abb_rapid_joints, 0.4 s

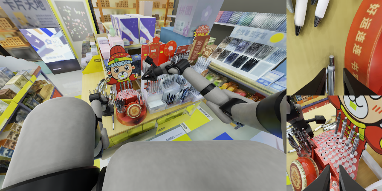R joints -34 25 -28 -102 16 36 -58, 579 46 332, 12 84 -53, 99 -15 -1, 11. L joints -4 11 17 -90 15 85 -10, 492 301 33, 21 -18 -96, 24 -94 23, 20. Torso joints 709. Base. Camera 64 63 676, 71 -3 -71, -2 -100 2
T_ROB_R: MoveAbsJ [-33.6,25.3,-28.3,-101.9,15.6,36.0,-57.8], vmax, fine, tool0;
T_ROB_R: g_MoveTo 10.5;
T_ROB_L: MoveAbsJ [-3.8,11.4,16.8,-90.0,14.7,85.1,-10.1], vmax, fine, tool0;
T_ROB_L: g_MoveTo 20.1;
Set_torso [709.0];
Set_base [0.0,0.0,0.0];

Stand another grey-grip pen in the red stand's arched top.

T_ROB_R: g_MoveTo 11.1;
T_ROB_L: MoveAbsJ [-5.8,12.9,15.7,-85.9,20.0,84.4,-6.8], vmax, fine, tool0;
T_ROB_L: g_MoveTo 21.0;
